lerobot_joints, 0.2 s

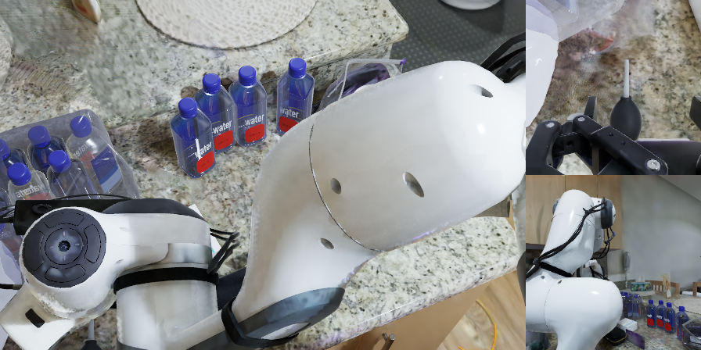R joints 42 19 10 -119 -26 150 -87, 409 497 144, 28 9 -96, -31 -93 -18, 88. Camera 37 410 929, 49 -23 -84, -43 -90 0
{"j1.pos": 42.4, "j2.pos": 18.7, "j3.pos": 9.9, "j4.pos": -119.2, "j5.pos": -26.4, "j6.pos": 150.4, "j7.pos": -86.6, "grip.pos": 100}

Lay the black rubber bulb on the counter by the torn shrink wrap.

{"j1.pos": 41.6, "j2.pos": 18.8, "j3.pos": 10.5, "j4.pos": -119.7, "j5.pos": -25.0, "j6.pos": 151.3, "j7.pos": -88.2, "grip.pos": 100}
